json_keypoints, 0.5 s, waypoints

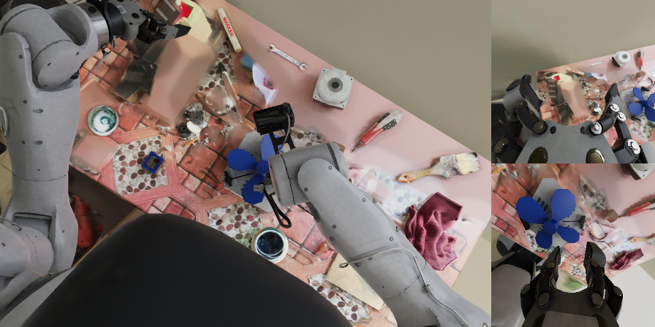R 352 2 162, 13 9 -99, 75 -66 4, 45. L 462 349 287, 81 -21 -55, -25 -97 2, 121. Camera 198 8 1078, 13 8 -99, 54 -84 0
{"right": {"points": [335.8, -9.0, 280.3, 327.3, 23.7, 160.6, 376.3, -19.6, 163.2]}, "left": {"points": [365.5, 374.9, 353.3, 444.7, 281.1, 288.0, 479.5, 417.3, 285.8]}}

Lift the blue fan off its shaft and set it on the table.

{"right": {"points": [334.6, 53.6, 262.7, 307.7, 70.8, 142.8, 360.6, 35.4, 142.7]}}
